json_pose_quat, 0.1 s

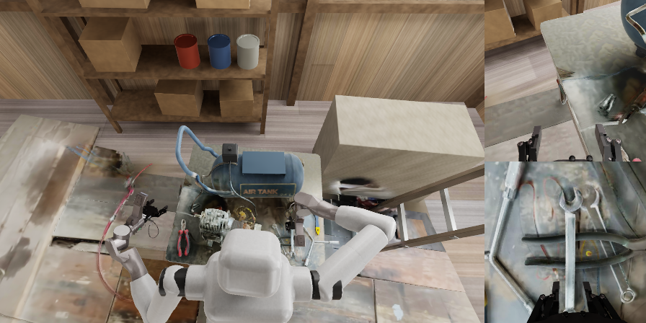R 292 -229 31, -16 1 -99, 6 100 0, 29. L 370 434 162, 75 -32 -57, -40 -92 -1, 70. Camera -89 12 1370, 51 2 -86, 2 -100 -1
{"right": {"position": [0.292, -0.229, 0.031], "rotation": [0.081, -0.028, -0.996, -0.004], "gripper": 0.029}, "left": {"position": [0.370, 0.434, 0.162], "rotation": [0.088, 0.868, -0.183, 0.453], "gripper": 0.070}}

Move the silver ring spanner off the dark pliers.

{"right": {"rotation": [0.082, -0.028, -0.996, -0.004], "gripper": 0.030}}
